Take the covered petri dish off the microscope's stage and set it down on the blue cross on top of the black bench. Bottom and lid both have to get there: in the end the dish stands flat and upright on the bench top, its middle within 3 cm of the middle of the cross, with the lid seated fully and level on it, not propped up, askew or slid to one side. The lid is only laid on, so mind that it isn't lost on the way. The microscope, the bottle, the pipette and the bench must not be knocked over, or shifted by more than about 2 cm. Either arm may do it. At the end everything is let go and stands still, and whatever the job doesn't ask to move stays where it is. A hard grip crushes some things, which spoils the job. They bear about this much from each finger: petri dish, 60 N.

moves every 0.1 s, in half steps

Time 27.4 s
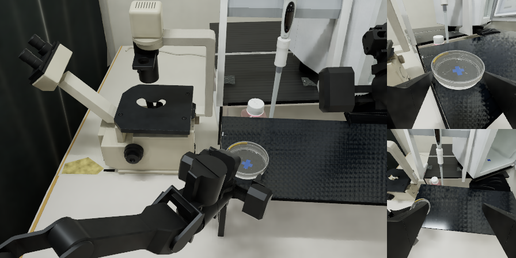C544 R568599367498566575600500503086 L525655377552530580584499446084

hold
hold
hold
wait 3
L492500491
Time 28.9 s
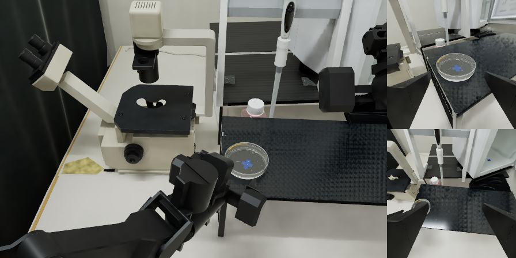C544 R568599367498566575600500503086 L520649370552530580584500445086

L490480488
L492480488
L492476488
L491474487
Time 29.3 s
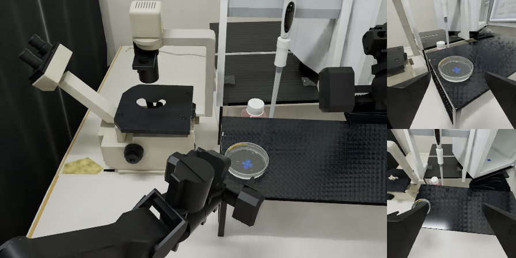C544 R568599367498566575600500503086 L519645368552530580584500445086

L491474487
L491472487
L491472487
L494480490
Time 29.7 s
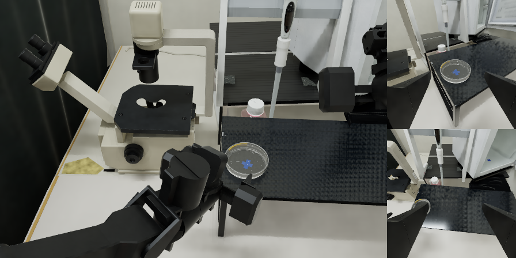C544 R568599367498566575600500503086 L517640365552530580584500445086

L498488494
L502496499
hold
hold
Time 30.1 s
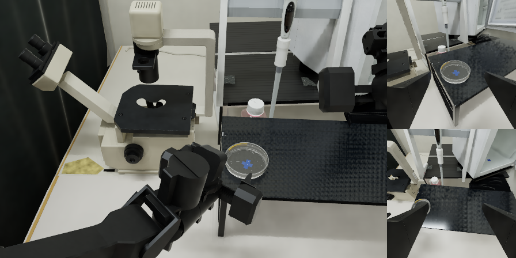C544 R568599367498566575600500503086 L517639365552530580584500445086

hold
hold
hold
hold
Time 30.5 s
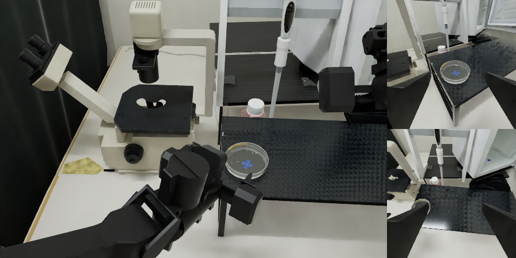C544 R568599367498566575600500503086 L517639365552529580584500445086

hold
hold
hold
hold
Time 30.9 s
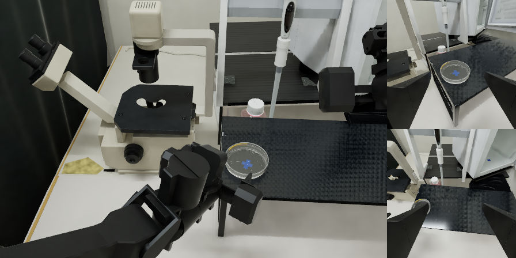C544 R568599367498566575600500503086 L517639365552529580584500445086

hold
hold
hold
hold
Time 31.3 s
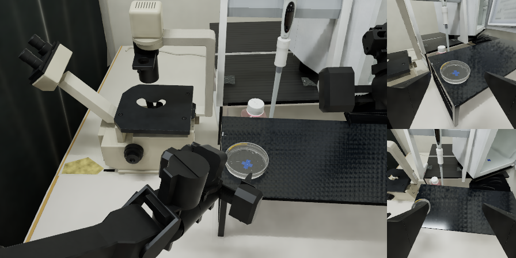C544 R568599367498566575600500503086 L517639365552529580584500445086

done
